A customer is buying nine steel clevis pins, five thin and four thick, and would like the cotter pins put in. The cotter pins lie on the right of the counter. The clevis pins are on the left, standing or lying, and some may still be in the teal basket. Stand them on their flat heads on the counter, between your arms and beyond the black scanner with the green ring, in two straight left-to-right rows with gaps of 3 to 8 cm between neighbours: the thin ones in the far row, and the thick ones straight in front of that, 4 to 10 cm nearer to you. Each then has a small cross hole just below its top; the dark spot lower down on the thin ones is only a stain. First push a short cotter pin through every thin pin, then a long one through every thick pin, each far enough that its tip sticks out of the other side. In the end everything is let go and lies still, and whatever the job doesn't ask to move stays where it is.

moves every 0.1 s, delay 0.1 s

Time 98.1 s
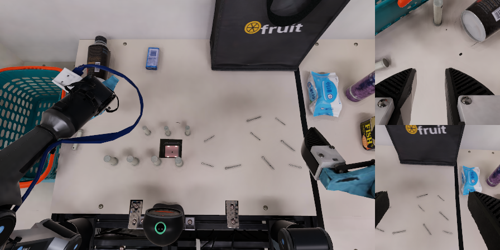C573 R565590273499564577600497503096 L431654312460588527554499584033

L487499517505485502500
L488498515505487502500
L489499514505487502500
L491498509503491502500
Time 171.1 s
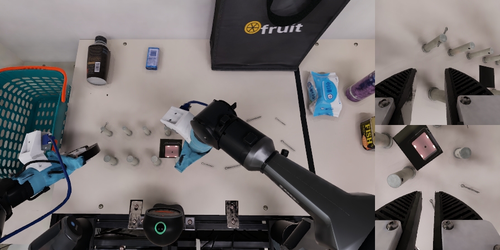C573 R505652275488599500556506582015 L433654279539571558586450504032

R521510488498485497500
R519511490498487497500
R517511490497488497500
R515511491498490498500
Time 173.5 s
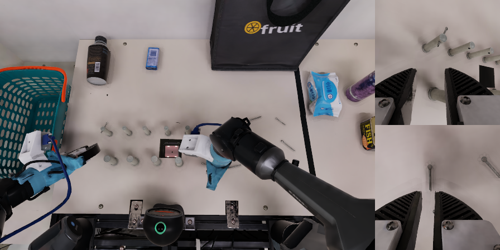C573 R519664267497600492529509595015 L433654279539571558586450504032

hold
R493503502
R486506504
R486504504
R485504505500500501500
R485505505
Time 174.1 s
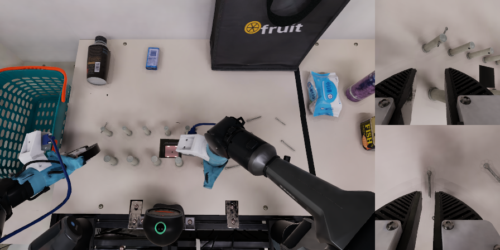C573 R518666267498600491528509596015 L433654279539571558586450504032

R485506504
R488503503
R491502502
R492503502
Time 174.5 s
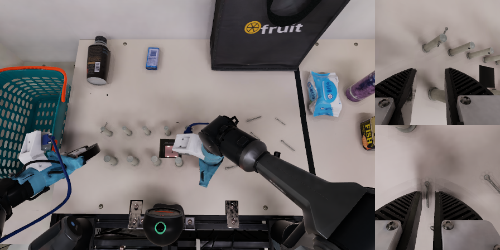C573 R515669268499600490528510596015 L433654279539571558586450504032

R493504501
R494503500
R495501499
R496500498
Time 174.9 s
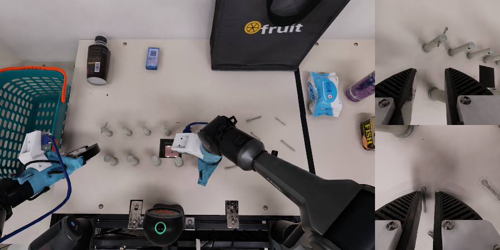C573 R514670269498600491528509596015 L433654279539571558586450504032

R496500497
R497500497
R497500497
R499503498499500499500
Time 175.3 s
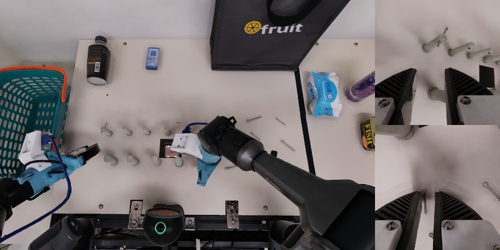C573 R514670269498600491528509596015 L433654279539571558586450504032

R501505498498500498500
R501505499
R501503499
R501502499
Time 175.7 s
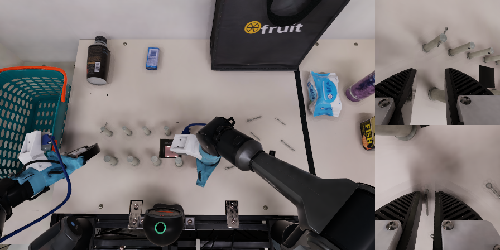C573 R514671268498600490528510595015 L433654279539571558586450504032

R501502499
R501503499
R501503500
R501502500
R501502499
R501502499499500499491
R501503500499500499491
R501502499
hold
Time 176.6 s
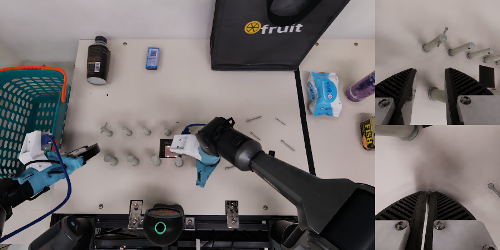C573 R514671268498599490528510595005 L433654279539571558586450504032

R501502501
R501502501
R501491501
R500481501500501499500
R494471507502507500500
R489463513504513501500
R484464519505518503500
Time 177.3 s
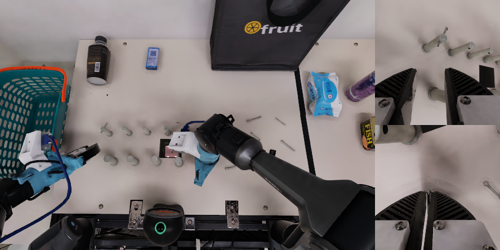C573 R512667269498599490533510594005 L433654279539571558586450504032

R482468521505521504500
R481473521505523504500
R480476520504523504500
R479480519503523504500
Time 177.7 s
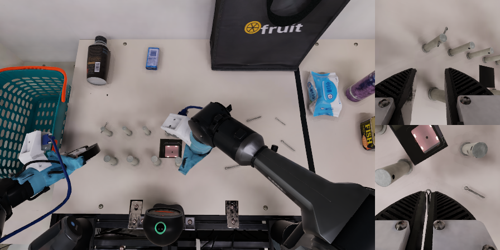C573 R504658276491600497554508584005 L433654279539571558586450504032

R479483519502523503500
R478486518501524503500
R477486518501524504500
R477487518500523504500
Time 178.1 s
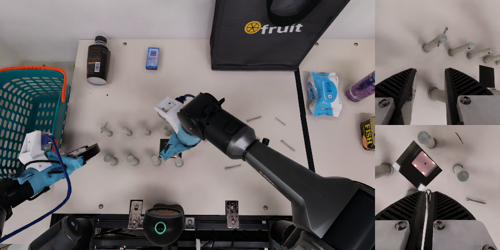C573 R495653281485599502574510566005 L433654279539571558586450504032

R477487518500523505500
R477488517500523505500
R476488516499523505500
R474488516499523506500
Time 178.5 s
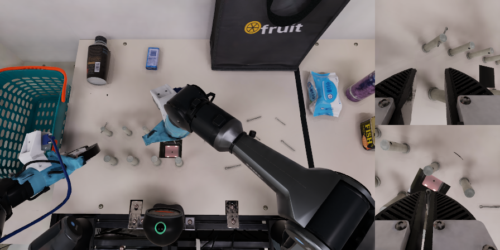C573 R487650287481598506589515544005 L433654279539571558586450504032

R474489517499523506500
R475489516498523506500
R475490516498523506500
R476490516497523507500
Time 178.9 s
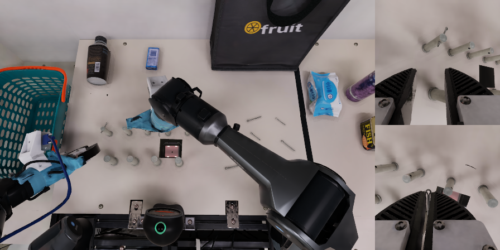C573 R477648292476597509596522518005 L433654279539571558586450504032

R476491515497523507500
R476492515496523507500
R475492515496523507500
R476494514496522507500
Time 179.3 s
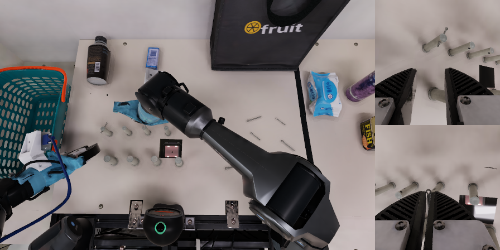C573 R468647297472595512595530492005 L433654279539571558586450504032

R478496513496521507500
R481499512496519506500
R482501512496517505500
R486504510497513504500
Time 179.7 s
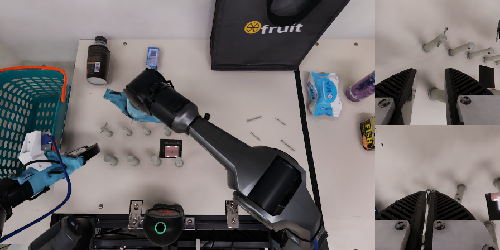C573 R461648301468594514588535468005 L433654279539571558586450504032

R491506507499508503500
R495506505500505502500
R495504505501503502500
R497503504
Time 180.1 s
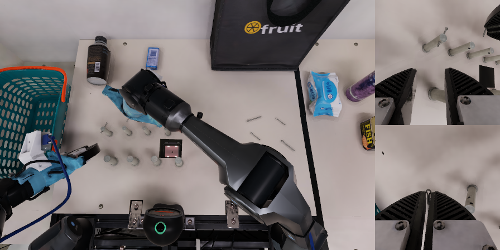C573 R458652303467593515583536458005 L433654279539571558586450504032

R498504503
R499505502
R499505502
R500505502
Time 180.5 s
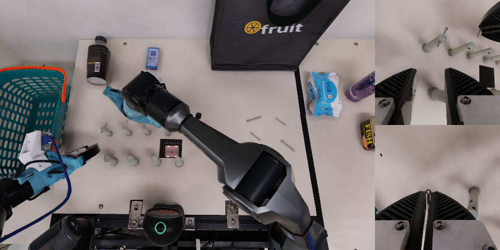C573 R457654303467593515583536457005 L433654279539571558586450504032

R500502502
R500499502
R500497503
R499497502
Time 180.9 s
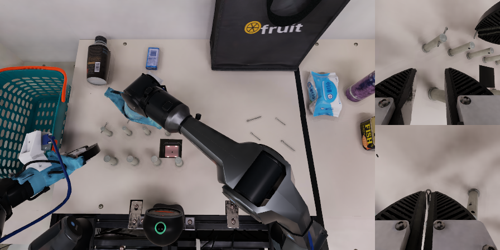C573 R457656303467593515583536457005 L433654279539571558586450504032

R500497502
R500497502
R500497501
R500498501
R500498501
R500498501
R500498501
R500498501
R500498501
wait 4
R501500498500501500500
R502502497
R501503495
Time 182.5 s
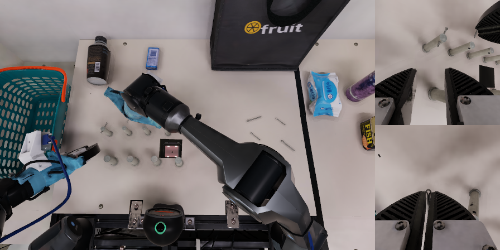C573 R457655303467593516583537457005 L433654279539571558586450504032

R500504494
R499504494
R499503495
R500503496
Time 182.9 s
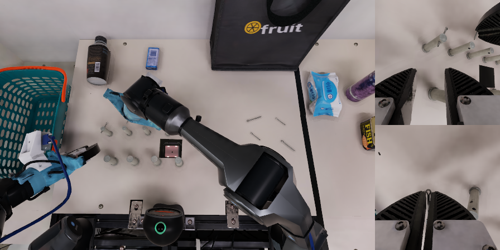C573 R457655302467593516583537457005 L433654279539571558586450504032

R501503497
R501503498
R501503498
R501504498
R501503498
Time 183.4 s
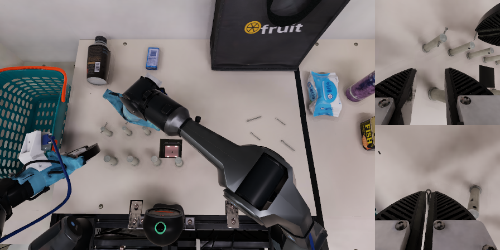C573 R457655302467593516582537457005 L433654279539571558586450504032

R501502499
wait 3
R500501500
R500501499
hold
hold
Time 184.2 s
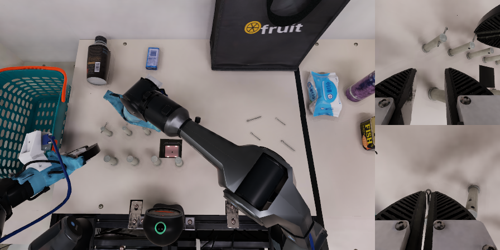C573 R457656301467593516582536457005 L433654279539571558586450504032

hold
hold
hold
hold
hold
hold
hold
hold
hold
R500501500
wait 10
R498500498500499500500
R497500495
R495500493500498500500
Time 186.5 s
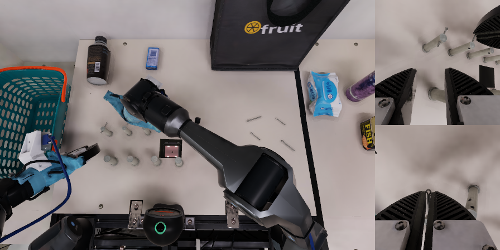C573 R457656301467593516582536457005 L433654279539571558586450504032

R496500495
R498499497
hold
hold
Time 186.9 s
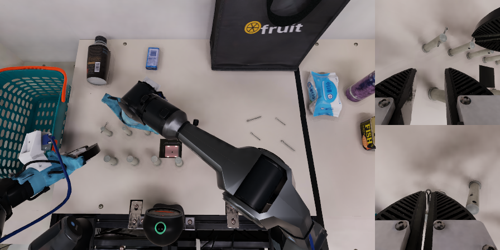C573 R456656300467593515583536458005 L433654279539571558586450504032

hold
R498500498
R497500496500498500500
R496500495
R496500495
R497499496
R498500498
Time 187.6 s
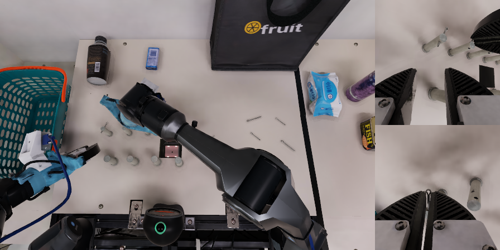C573 R455656298467593515584536459005 L433654279539572558586450504032

hold
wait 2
R499500500500500500507
R499500500500500500507
R500500500500500500505
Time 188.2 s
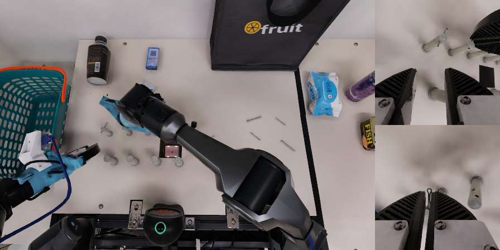C573 R455656298467593515584536459008 L433654279539571558586450504032

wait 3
R503502506
R507505513
R509507517
R511509521
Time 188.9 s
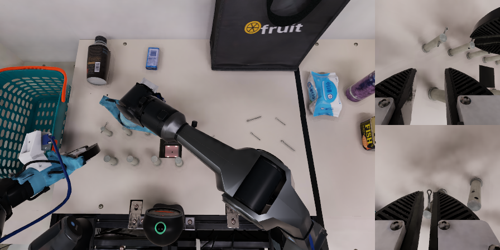C573 R455656299467593515584536460010 L433654279539572558586450504032

R507508516
R504507511
R502505508
R501504505
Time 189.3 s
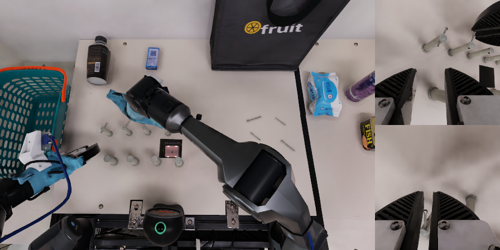C573 R458658304468593516585536460010 L433654279539572558586450504032

R500503504
R499503503500500501490
R499503502500500501490
R500503502
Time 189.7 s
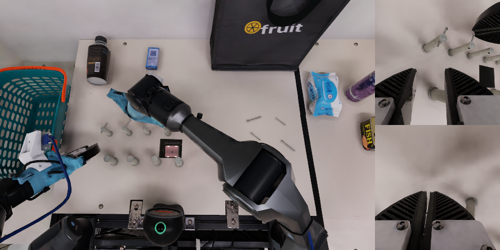C573 R458658305467593516584536461002 L433654279539572558586450504032

R500504501
R501504501
R501504500
R500503498
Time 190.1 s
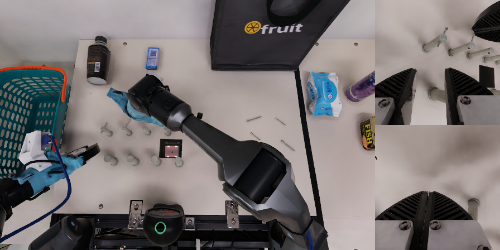C573 R458658305466593516584537461000 L433654279539572558586450504032

R499501495
R497499494
R496498492
R495496491
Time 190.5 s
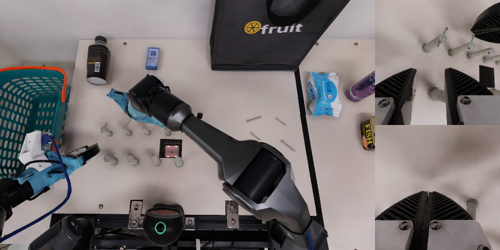C573 R458659305467593515584537460000 L433654279539572558586450504032

R494496490
R494494490
R495493491
R497493494
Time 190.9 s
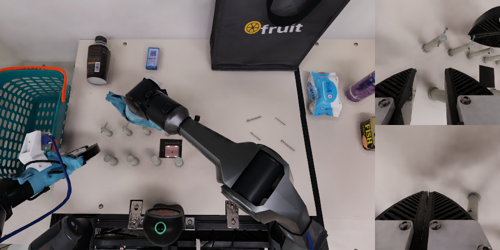C573 R457660302467593514584536460000 L433654279539572558586450504032

R498493496
R500493498
R500494499
R500494499
R500494499
R500495499
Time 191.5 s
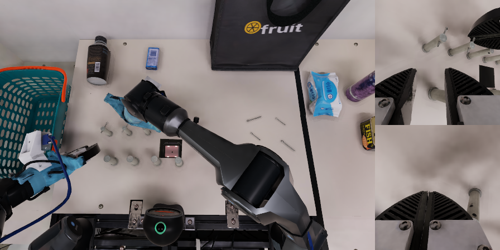C573 R456659301467593514584536459000 L433654279539572558586450504032

R500496499
hold
hold
hold
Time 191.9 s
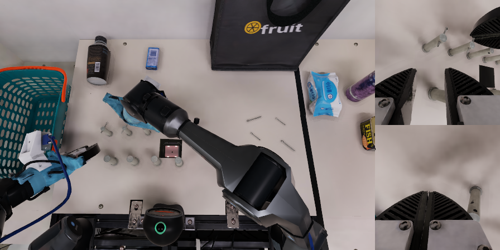C573 R456658301466593515584537460000 L433654279539572558586450504032

hold
R505493507 L505497500502504499500
R510485514 L511493501504507498500
R522481517501494498516 L515492500505510498500
R533480519502490496516 L516491501506509497500
R530485515501490496512 L513493501505507498500
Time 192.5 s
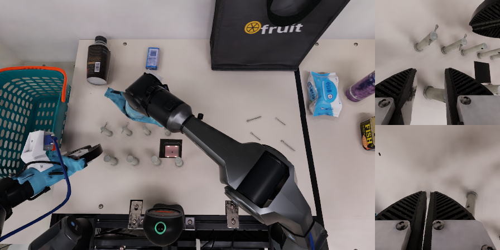C573 R460654305467593516586536463009 L436653279544569557586449496032

R532490507501488496500 L510494501504506498500
R536495501500486495500 L508496500503505498500
R536498498500485495500 L507497500502504498500
R540501496500485494500 L505497501502502499500
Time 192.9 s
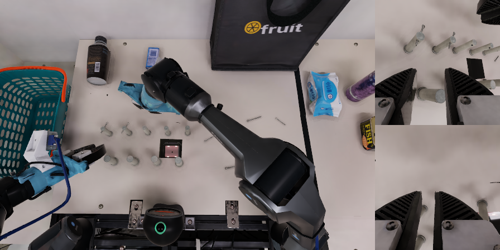C573 R471650308470594514591532476015 L439652279549567556585448488032

R542503494500484494500 L503497501
R539503493500485495500 L502498501
R540503493500484495500 L502498501
R541503493500484495500 L502499501
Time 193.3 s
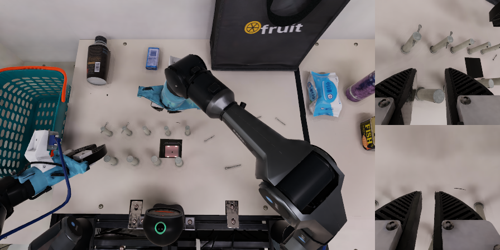C573 R484651306474596510596527492015 L440652279550566556584448487032

R539503492500484496500 L502499501
R540504491500484496500
R541504490500483496500
R540504491500484496500
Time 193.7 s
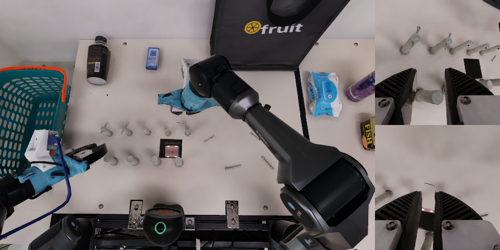C573 R497651304478597507597521510015 L440651279550566556584447487032

R541503491500484497500
R542503490500484497500
R540504490500485497500
R540504489500484497500
